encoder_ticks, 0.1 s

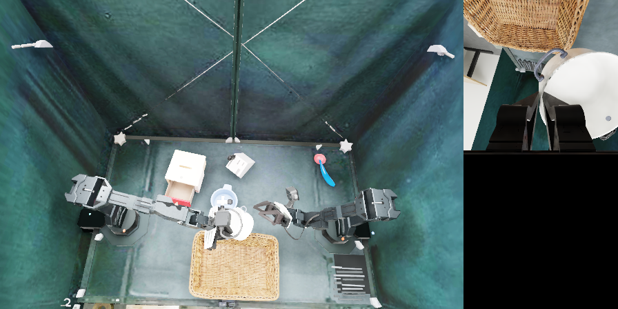R joints -2 -8 67 5 -81 52, 9 -103 236, 6 92 39, -60 -27 75, 55. L joints -9 -8 20 -5 24 -7, -85 -5 223, -17 -80 -58, 98 -7 -19, 4. Camera -281 14 1317, 43 -1 -90, 4 -100 2
2031,1952,2811,2102,1126,2640,55,1941,1959,2276,1987,2318,1967,4

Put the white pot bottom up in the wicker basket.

2031,1952,2811,2102,1126,2640,55,1950,1960,2257,1953,2292,2011,0
